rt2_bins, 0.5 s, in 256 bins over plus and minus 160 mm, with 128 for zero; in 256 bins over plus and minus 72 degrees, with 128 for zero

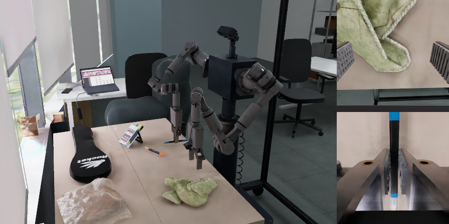R 301 3 38, -1 -1 -100, 6 100 -1, 9. L 374 431 113, -1 1 -100, -5 -100 -1, 81. Camera 938 1614 847, -32 -88 -34, -94 34 0

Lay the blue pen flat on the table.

0 132 123 132 128 128 128 240 128 128 128 128 128 128 0
